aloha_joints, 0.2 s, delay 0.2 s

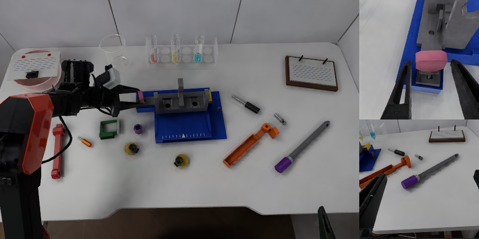R joints 1 2 -1 -1 -1 5, 129 -330 146, 100 -1 -5, -1 -100 -4, 94. L joints -5 135 -84 -4 -64 44, 467 138 63, 20 -92 -33, -98 -21 1, 41. Camera 68 17 696, 46 -1 -89, -1 -100 0
[-0.085, 2.357, -1.467, -0.077, -1.121, 0.774, 0.43, 0.010, 0.031, -0.011, -0.010, -0.021, 0.092, 0.99]

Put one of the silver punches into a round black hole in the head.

[-0.019, 2.311, -1.501, 0.144, -1.133, 0.919, 0.29, 0.010, 0.031, -0.011, -0.010, -0.021, 0.092, 0.99]
